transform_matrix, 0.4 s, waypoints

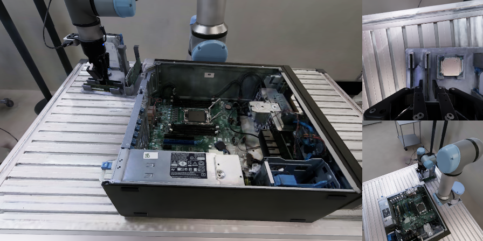R 139 -390 34, 0 0 -100, -99 14 0, 24. Camera 767 -107 468, -69 3 -72, 0 100 4
matrix: -0.144 -0.990 -0.004 0.139 -0.990 0.144 0.004 -0.390 -0.003 0.005 -1.000 0.034; gripper: 0.024

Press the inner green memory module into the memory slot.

matrix: -0.143 -0.990 -0.004 0.139 -0.990 0.143 0.005 -0.390 -0.005 0.004 -1.000 0.033; gripper: 0.000
